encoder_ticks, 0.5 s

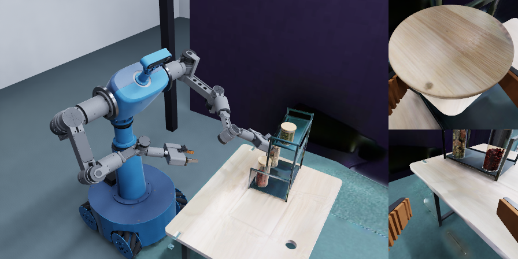R joints -14 79 -97 -24 36 66, 440 93 142, 54 77 -33, 82 -57 1, 68. L joints -18 86 -45 -23 91 -111, 712 426 143, 40 71 -58, 87 -49 1, 68. Base. Camera 1313 -963 1249, -52 64 -56, 77 64 0
1892,2948,941,1778,2458,2796,68,1842,3024,1541,1792,3078,781,68,0,0,2048

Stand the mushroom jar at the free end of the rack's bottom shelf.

1892,2948,941,1778,2458,2796,68,1808,3025,1436,1766,3186,759,68,0,0,2048
